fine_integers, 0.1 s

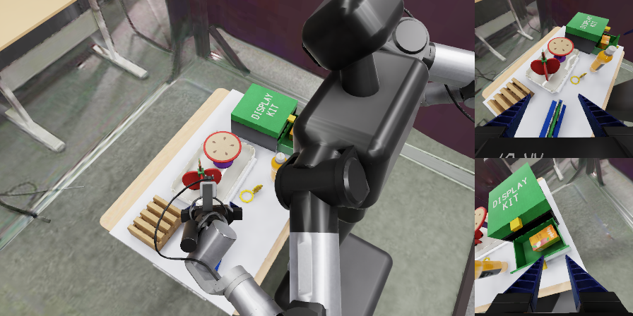R 128 -330 101, 69 3 -72, -29 -90 -32, 45. L 256 221 212, 44 -63 -64, -82 -57 0, 103. Camera -57 585 1182, 29 -47 -84, -85 -53 0
12848,-33024,10125,-26868,5828,-10692,4521,25620,22092,21160,22468,-11770,10555,10340

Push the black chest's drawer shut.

11758,-32735,8949,-27041,4130,-11927,4540,25644,22081,21187,22473,-11759,10556,10340
